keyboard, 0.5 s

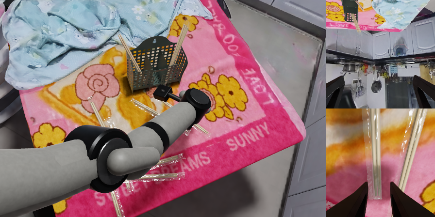R 166 754 357, -6 100 5, 50 -1 87, 29. L -250 337 492, 65 62 44, -55 -1 84, 89. Camera 788, 13 88 46, 99 -15 0

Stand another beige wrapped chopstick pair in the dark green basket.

R> d1 f13 s1 L> x1
